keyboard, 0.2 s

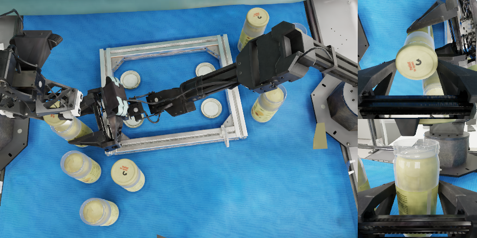R -263 702 215, -95 0 -32, -32 0 95, 54. L -269 615 219, 0 100 0, 100 0 -2, 52. Camera 784, -1 95 32, 100 1 0

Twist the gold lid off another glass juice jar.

R> z9 L> d4 r3 l1 x12
